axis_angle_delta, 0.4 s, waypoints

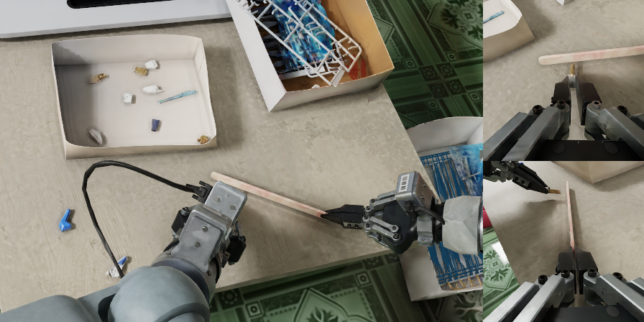R 416 -173 14, 35 79 -51, 91 -41 -1, 3. L 433 -30 19, 70 -44 -56, -53 -85 0, 8. Camera 3 199 855, 50 -26 -83, -13 -97 22

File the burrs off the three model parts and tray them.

right position: 0.0 0.0 0.0; gripper: 0.0
left position: 1.1 -0.7 0.1; rotation: 0.00 -0.86 -0.50 0.4; gripper: 0.0
